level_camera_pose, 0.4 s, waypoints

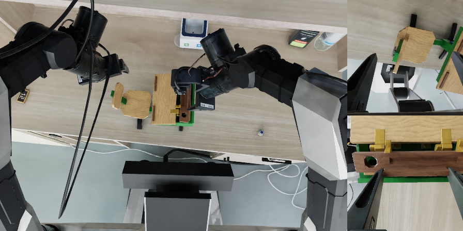R 46 635 208, -48 88 3, 5 -1 100, 71. L -167 606 254, 16 97 20, 96 -20 19, 85. Camera 830, 0 97 23, 100 0 0
R511659302452588503505499600071 L458651314516597520596480519085

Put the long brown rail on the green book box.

R514659303454589504506499600031 L458651314516597520596480519086
